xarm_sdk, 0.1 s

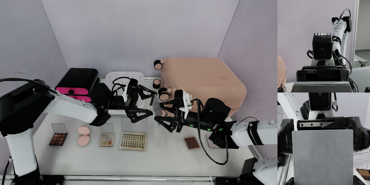R 188 -73 268, 24 97 6, 97 -24 -1, 62. L 193 -44 311, -23 -94 24, -97 24 0, 91. Camera -166 0 682, 75 1 -67, 1 -100 0
right.set_servo_cartesian([187.8, -72.6, 268.2, -11.5, -86.5, -92.3])
right.set_gripper_position(574)
left.set_servo_cartesian([192.9, -44.2, 311.3, 0.6, -76.1, 75.6])
left.set_gripper_position(847)

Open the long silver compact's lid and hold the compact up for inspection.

right.set_servo_cartesian([187.8, -72.6, 283.8, -1.0, -84.5, -103.3])
right.set_gripper_position(476)
left.set_servo_cartesian([193.1, -44.3, 311.4, 0.3, -76.1, 75.9])
left.set_gripper_position(850)
